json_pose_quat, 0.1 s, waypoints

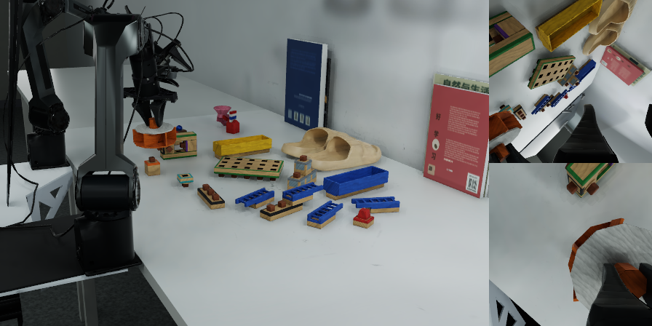R 217 105 134, 23 21 -95, 67 -74 0, 24. L 346 255 214, 54 -68 -51, 71 3 71, 49. Camera -200 -1169 451, 44 84 -30, 89 -46 1
{"right": {"position": [0.217, 0.105, 0.134], "rotation": [0.058, -0.921, -0.356, -0.146], "gripper": 0.024}, "left": {"position": [0.346, 0.255, 0.214], "rotation": [0.497, 0.696, 0.518, 0.015], "gripper": 0.049}}

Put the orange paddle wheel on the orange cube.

{"right": {"position": [0.209, 0.103, 0.114], "rotation": [0.045, -0.922, -0.366, -0.122], "gripper": 0.000}, "left": {"position": [0.347, 0.255, 0.214], "rotation": [0.496, 0.697, 0.518, 0.016], "gripper": 0.050}}
